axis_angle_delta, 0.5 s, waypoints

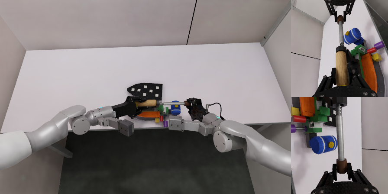R 500 -177 141, 75 28 -60, 62 1 78, 21. L 499 9 145, 42 -85 -32, -63 -2 -77, 25. Camera 147 -7 867, 47 1 -88, 0 -100 -1

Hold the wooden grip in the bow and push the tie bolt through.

right position: 0.4 0.2 0.4; rotation: -0.02 1.00 0.00 16.8; gripper: 0.0
left position: 0.0 0.0 0.0; gripper: 0.0
